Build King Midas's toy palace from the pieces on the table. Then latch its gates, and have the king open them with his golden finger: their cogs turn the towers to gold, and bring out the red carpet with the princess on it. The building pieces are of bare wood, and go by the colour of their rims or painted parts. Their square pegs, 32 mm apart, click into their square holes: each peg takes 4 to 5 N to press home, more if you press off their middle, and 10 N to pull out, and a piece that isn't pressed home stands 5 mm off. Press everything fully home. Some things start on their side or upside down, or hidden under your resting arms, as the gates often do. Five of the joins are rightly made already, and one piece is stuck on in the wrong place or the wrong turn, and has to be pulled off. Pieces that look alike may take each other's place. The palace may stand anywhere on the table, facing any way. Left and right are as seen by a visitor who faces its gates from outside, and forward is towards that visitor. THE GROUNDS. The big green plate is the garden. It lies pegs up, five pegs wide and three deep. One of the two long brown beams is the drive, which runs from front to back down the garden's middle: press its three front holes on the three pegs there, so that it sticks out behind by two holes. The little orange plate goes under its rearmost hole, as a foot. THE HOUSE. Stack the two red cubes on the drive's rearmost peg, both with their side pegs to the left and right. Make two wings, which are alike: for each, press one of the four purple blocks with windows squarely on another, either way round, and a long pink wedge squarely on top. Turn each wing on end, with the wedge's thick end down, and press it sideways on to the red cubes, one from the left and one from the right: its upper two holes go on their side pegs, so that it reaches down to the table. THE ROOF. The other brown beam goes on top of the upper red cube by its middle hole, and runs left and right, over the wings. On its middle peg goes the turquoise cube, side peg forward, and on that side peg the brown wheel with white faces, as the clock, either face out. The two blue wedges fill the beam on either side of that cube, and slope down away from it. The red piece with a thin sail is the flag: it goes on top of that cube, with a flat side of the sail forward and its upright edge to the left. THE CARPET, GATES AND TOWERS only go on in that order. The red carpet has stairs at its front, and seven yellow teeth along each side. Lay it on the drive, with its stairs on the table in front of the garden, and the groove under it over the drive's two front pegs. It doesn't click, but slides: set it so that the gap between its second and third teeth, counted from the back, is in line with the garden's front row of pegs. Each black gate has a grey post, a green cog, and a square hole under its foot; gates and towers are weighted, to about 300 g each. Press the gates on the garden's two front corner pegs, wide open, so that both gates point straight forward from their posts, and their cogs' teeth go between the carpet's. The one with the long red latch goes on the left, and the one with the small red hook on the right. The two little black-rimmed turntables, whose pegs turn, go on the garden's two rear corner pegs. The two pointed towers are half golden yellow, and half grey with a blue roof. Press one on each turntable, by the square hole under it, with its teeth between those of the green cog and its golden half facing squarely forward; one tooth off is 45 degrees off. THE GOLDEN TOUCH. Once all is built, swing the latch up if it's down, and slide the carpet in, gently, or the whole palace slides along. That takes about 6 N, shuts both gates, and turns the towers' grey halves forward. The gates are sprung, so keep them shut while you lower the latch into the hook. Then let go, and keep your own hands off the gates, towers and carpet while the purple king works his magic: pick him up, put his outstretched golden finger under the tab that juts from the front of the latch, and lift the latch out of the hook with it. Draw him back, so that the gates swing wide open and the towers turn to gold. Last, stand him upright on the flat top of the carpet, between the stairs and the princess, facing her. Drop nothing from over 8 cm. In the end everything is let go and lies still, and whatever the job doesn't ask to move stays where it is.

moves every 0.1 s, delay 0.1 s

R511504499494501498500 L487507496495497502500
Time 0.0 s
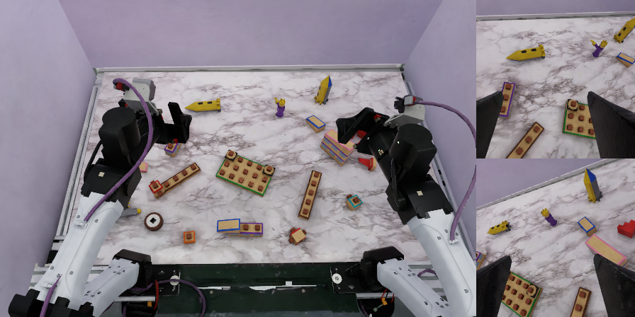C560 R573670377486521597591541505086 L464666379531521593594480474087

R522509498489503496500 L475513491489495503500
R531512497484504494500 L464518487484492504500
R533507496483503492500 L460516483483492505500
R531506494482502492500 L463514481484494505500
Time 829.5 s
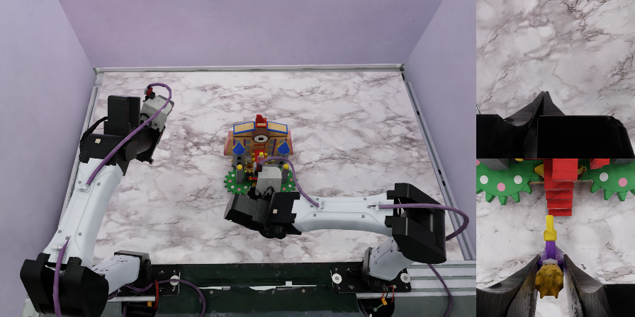C560 R518723341495575566600505502023 L447691370513575565589520459000

R512505508504499493490
R512503506504499493490
R512502505504499493490
R512501504504500493490
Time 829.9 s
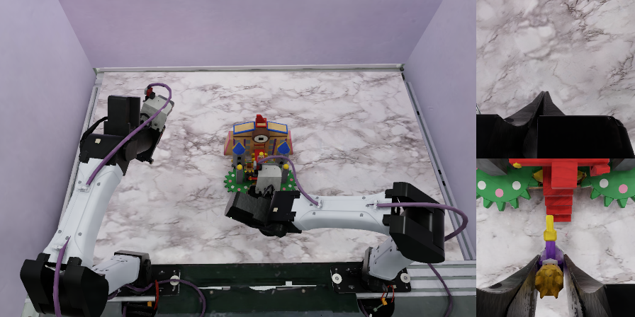C560 R518724342495575566600505502023 L447691370513575565589520459000

R513502504504500493490
R513502504504500493490
R513501504504500493490
R513501504504500493490
R513501504504500493490
R513501504504500493490
R513501504504500493490
R512501503503500494490
R510501502503500495490
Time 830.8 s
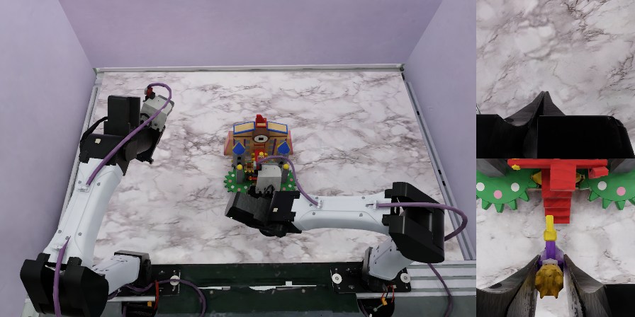C560 R519724343496574567600503502023 L447691370513575565589520459000

R508501501502500496490
R506500501501500497490
R505500500
R504500500
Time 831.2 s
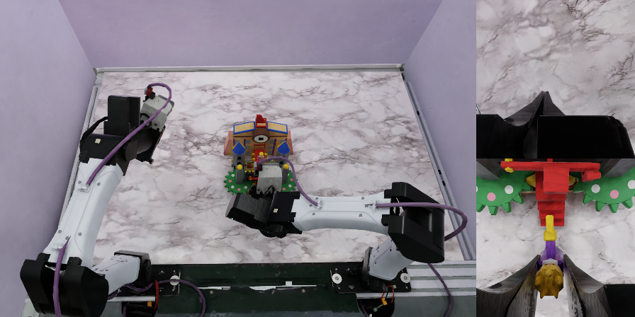C560 R520724343498573569600501502023 L447691370513575565589520459000

R504500500
R504500500
R504500500
R504500500
R504500500
R504500500
R503500500
R502500500
hold
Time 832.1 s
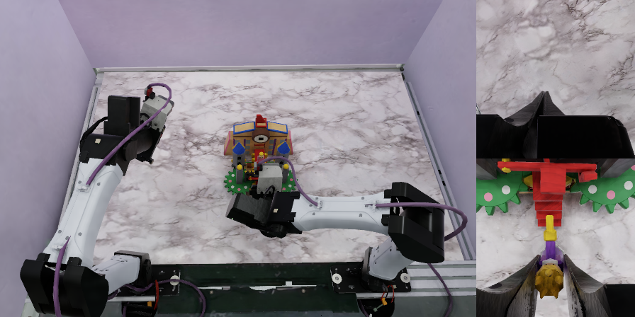C560 R521724343499573569600499503023 L447691370513575565589520459000

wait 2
R501501503
R500502506498500500490
R500503509497500501490
R497504510496499502490
R493504509496498503490
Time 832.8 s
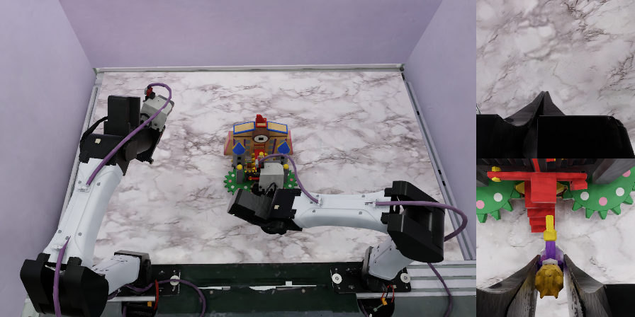C560 R523725346501573569600497501023 L447691370513575565589520459000

R490504507496497503490
R488503506497497504490
R487502507497497504490
R486500506498498505490
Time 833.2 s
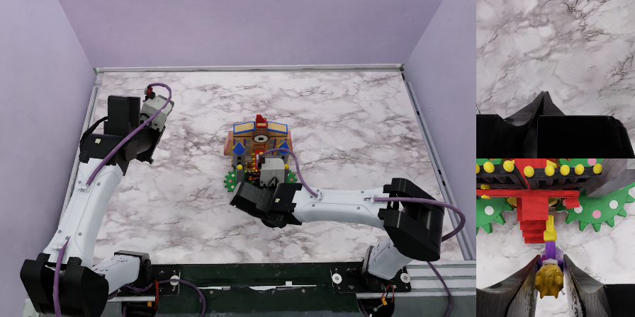C560 R524726349503573568600495501023 L447691370513575565589520459000

R486500506498498506490
R485498504498498506490
R484497503498498507490
R485494501498498506490
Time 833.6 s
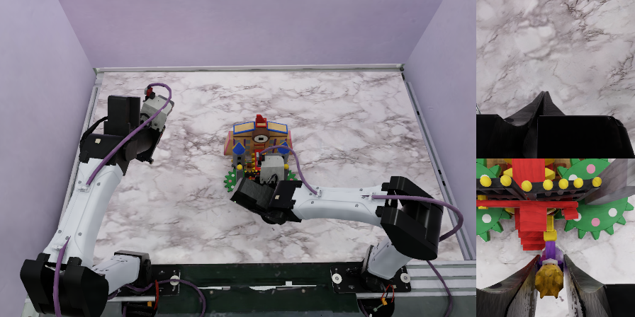C560 R525726351504574568600494501023 L447691370513575565589520459000

R484491500498498507490
R484487500498498507490
R484484500498498507490
R484481500498498507490
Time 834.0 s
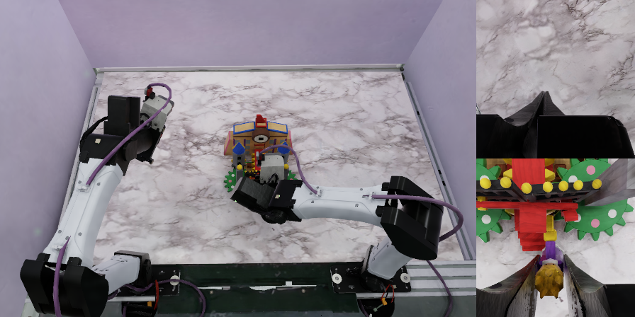C560 R525726351503574567600494502023 L447691370513575565589520459000

R485480500498498507490
R487479499498499506490
R487478499498499507490
R487477498498499507490
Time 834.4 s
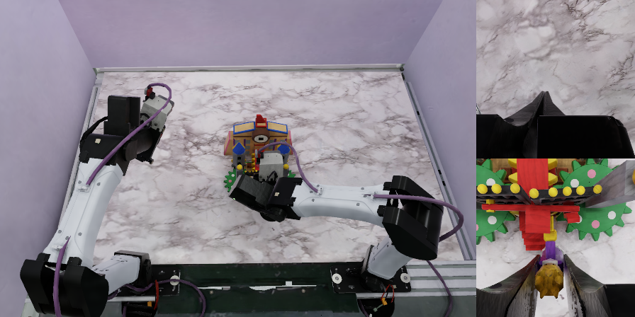C560 R524724351503574567600494502023 L447691370513575565589520459000

R488478497499499507490
R487476497499499508490
R487474498500499508490
R486472495500499509490
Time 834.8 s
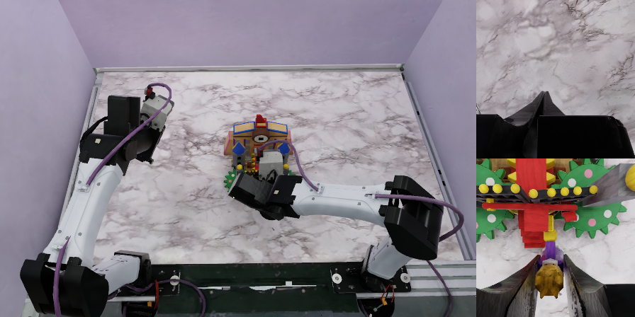C560 R525723351505575566600492502023 L447691370513575565589520459000

R485472492500499509490
R484473484501499510490
R486478476500499509490
R487482469500499508490
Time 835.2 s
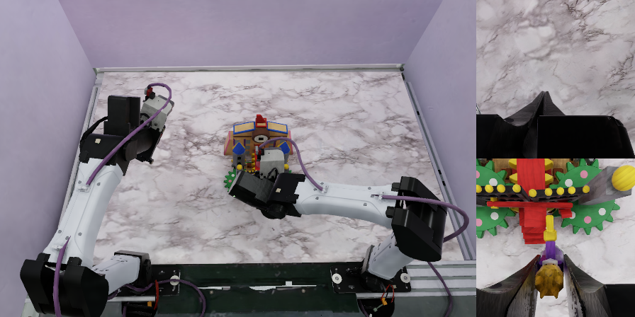C560 R524719349504575566600492502023 L447691370513575565589520459000

R489483470500500508490
R492484474501502507490
R493485482501502507490
R494485485501503507490
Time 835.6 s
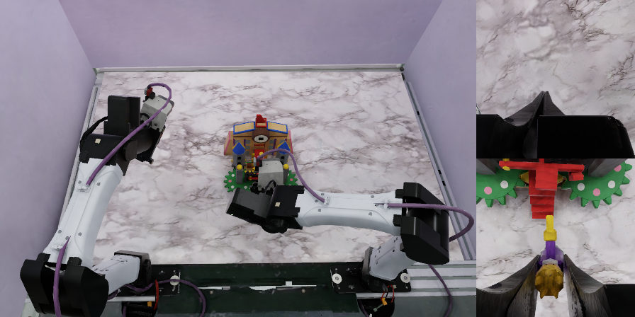C560 R523718341501576565600494505023 L447691370513575565589520459000

R493485488501502507490
R493484487502502507490
R492484487502501507490
R492484488501501507490
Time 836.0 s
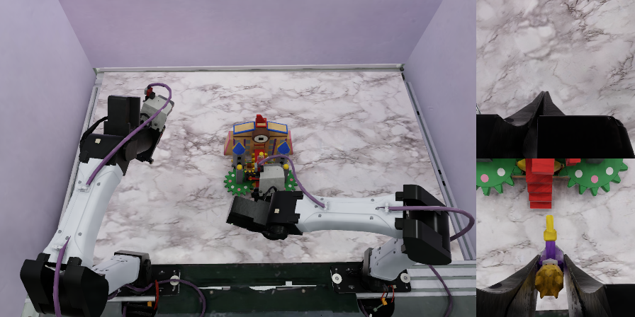C560 R523718337502576565600494504023 L447691370513575565589520459000

R492485490501501507490
R492484491501501507490
R491484491501501507490
R491484493501501507490
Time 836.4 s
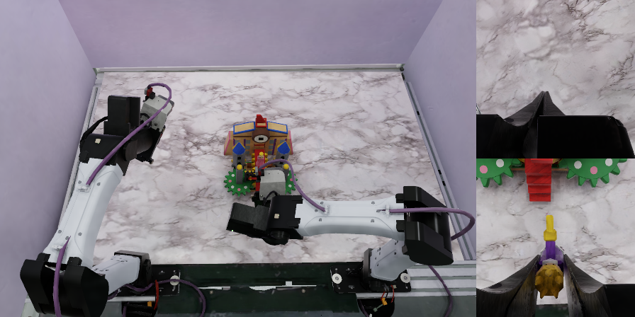C560 R523718335502575566600494503023 L447691370513575565589520459000

R491484495501501507490
R490484497501501507490
R490484497501500507490
R490484497501500507490
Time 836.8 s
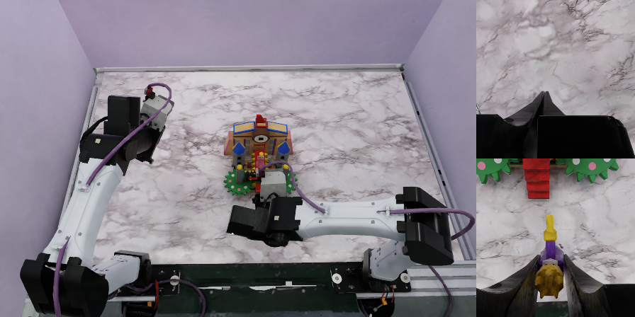C560 R524718334503576565600494503023 L447691370513575565589520459000

R490485497501500507490
R490485497501500507490
R490485497501500507490
R490485498501500507490
R490485498501500507490
R491486498501500506490
R492489498501500505490
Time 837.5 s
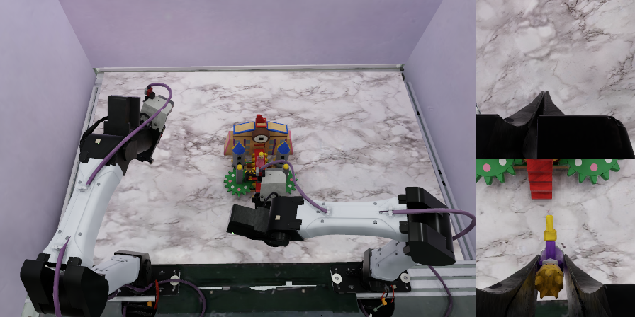C560 R523716334501575566600496503023 L447691370513575565589520459000

R493490498501500505490
R493491498501500504490
R493491498501500504490
R493491498501500504490
R493491498501500504490
R493491498501500504490
R494492498500500504490
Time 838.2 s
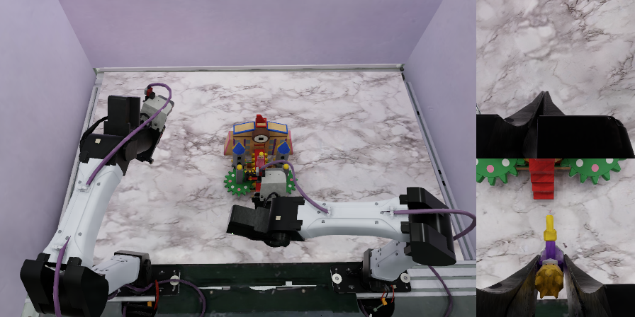C560 R522715334500575566600497503023 L447691370513575565589520459000

R497495499
R499497500
hold
hold
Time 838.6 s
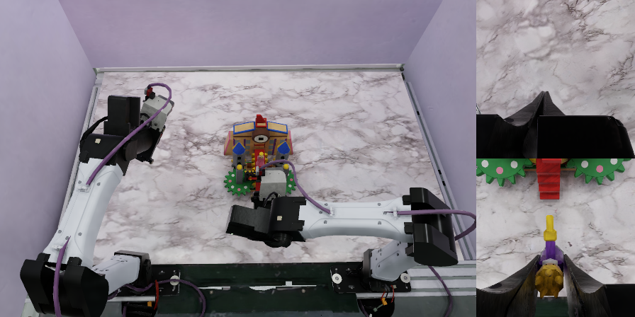C560 R521714333498575567600500503023 L447691370513575565589520459000

hold
R500506506
R500512512
R499518517
R500524521
R501523515
R500524513499498498490
